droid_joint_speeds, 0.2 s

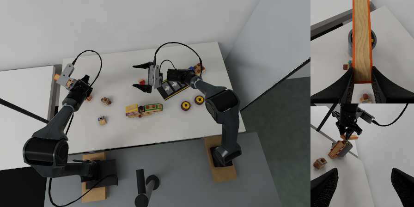R joints 18 120 -74 -66 -64 -2, 381 59 205, 27 96 -7, 71 -15 69, 88. L joints -14 89 -59 42 47 -97, 368 346 153, 46 40 -80, 81 -55 19, 31. Camera -46 -5 908, 37 -2 -93, -9 -100 -2

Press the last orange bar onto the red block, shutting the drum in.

[0.00, 0.00, 0.00, 0.00, 0.00, 0.00, 0.06, 0.00, 0.00, -0.01, 0.01, 0.02, 0.02, 1.00]
